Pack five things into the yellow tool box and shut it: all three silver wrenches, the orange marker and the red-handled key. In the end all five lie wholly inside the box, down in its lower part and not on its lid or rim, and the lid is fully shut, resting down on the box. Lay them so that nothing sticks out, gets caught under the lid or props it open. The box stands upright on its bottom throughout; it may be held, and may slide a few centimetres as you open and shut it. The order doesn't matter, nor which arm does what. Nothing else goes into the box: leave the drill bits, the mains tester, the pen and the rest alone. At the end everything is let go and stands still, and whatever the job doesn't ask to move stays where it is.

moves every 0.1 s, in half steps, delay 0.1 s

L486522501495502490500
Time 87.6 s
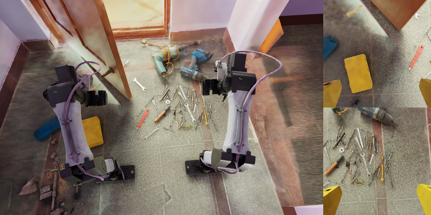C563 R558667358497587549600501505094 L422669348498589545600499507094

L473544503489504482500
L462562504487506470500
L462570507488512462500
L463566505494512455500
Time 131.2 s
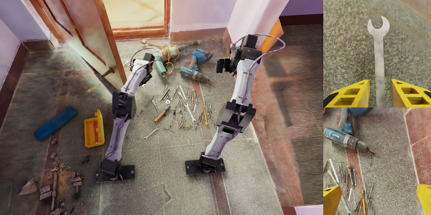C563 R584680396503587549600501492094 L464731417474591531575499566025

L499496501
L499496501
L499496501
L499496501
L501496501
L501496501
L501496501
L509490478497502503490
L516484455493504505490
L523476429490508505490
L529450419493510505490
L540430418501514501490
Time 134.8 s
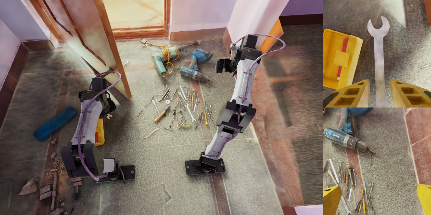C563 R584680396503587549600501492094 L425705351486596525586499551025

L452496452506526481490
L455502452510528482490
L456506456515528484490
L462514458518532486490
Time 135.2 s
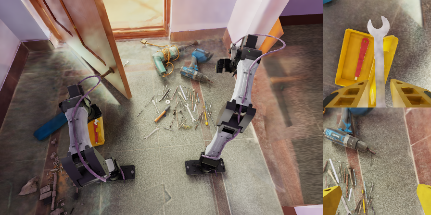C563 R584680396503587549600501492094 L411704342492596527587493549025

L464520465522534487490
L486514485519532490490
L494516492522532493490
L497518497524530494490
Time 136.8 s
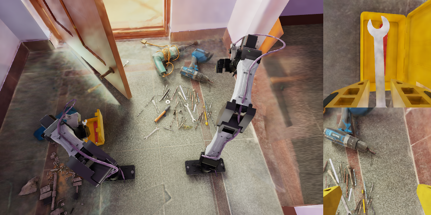C563 R584680396503587549600501492094 L398718327505593538595484526025

L516496515514508494490
L516494515514506494490
L516494515514506494490
L516494515512504492490
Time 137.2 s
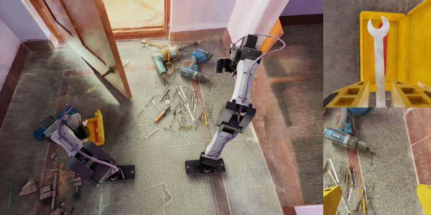C563 R584680396503587549600501492094 L398718327506592539596484525025

L516494512511504494490
L512494508508502497490
L509496505505502497490
L503496503
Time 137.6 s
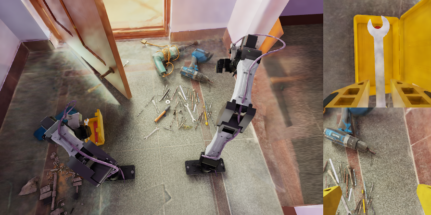C563 R584680396503587549600501492094 L400718329509590542595480522025

hold
hold
hold
hold
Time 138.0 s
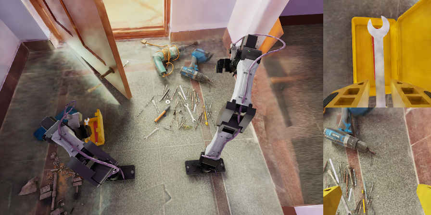C563 R584680396503587549600501492094 L400718329510590543595479522025

L498520506
L499538513
L500558518
L498564520
L496556523
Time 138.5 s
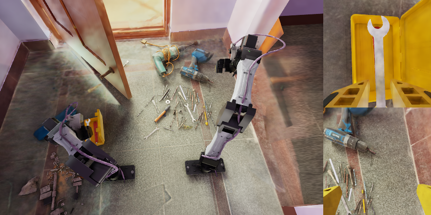C563 R584680396503587549600501492094 L401723330510589543595479522025

L491534519
L492518515
L495510509
L503520505
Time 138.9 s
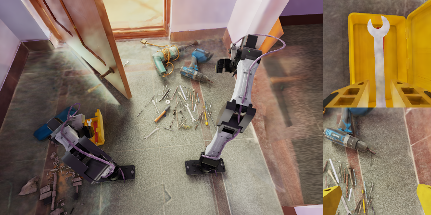C563 R584680396503587549600501492094 L400727332509589544595479522025

L509530502
L510534501
L507528501
L506526502
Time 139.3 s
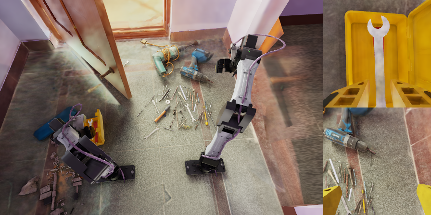C563 R584680396503587549600501492094 L401729332510589545595479521025

L506526502
L507530501
L507530501
L504526501
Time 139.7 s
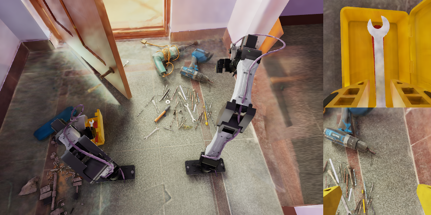C563 R584680396503587549600501492094 L401732333510589545595479521025

L501520501
L500514500
L501514499
L503514497
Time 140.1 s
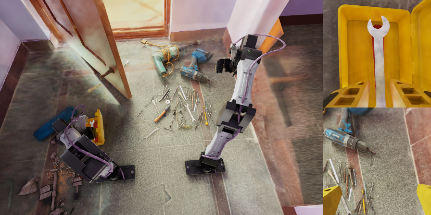C563 R584680396503587549600501492094 L401733333509589545595479521025

L504514498494498500490
L503512497
L501508499
hold
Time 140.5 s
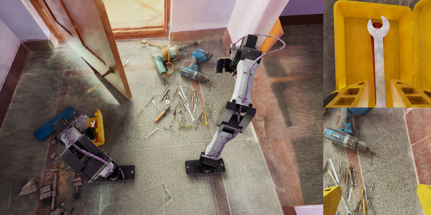C563 R584680396503587549600501492094 L402734333509589544595479522025

hold
hold
hold
hold
